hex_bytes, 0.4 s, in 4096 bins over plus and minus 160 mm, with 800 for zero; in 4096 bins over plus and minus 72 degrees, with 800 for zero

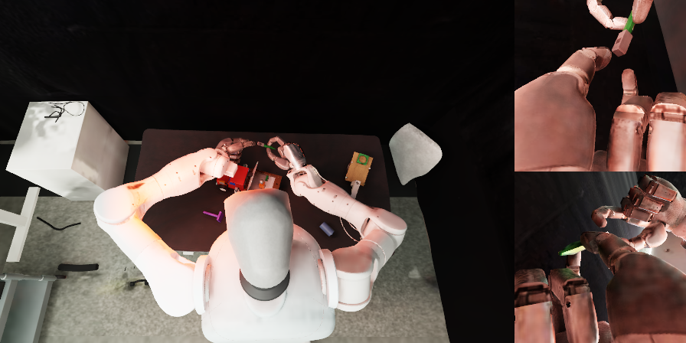R 43 1008 529, -86 28 43, -32 35 -88, 8, tips -46 -85 192, -45 -100 193, -28 -77 96, -8 -81 89, 9 -89 81. L -23 984 529, 94 25 23, -33 83 46, 23, tips -51 77 194, -50 108 194, -29 79 95, -10 81 92, 9 88 82. Camera 1248, 0 92 38, 100 0 0

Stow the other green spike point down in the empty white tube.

7FE7F77FF800800800FFF8008008008008008008008008008008008008008008007ED80F86F8187FD804CE1800800800800800800800800800800800800800800800
